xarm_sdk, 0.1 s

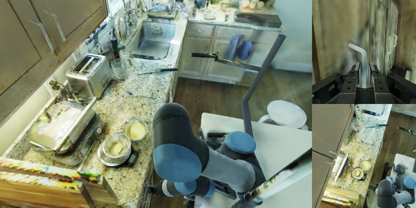R 341 201 -102, 49 0 -87, -87 0 -49, 16. Camera 267 448 873, 15 -64 -75, -97 -23 0
arm.set_servo_cartesian([341.1, 201.2, -102.5, -150.4, -0.1, -89.8])
arm.set_gripper_position(159)

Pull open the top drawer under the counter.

arm.set_servo_cartesian([343.5, 201.5, -104.6, -150.1, -0.1, -89.8])
arm.set_gripper_position(141)
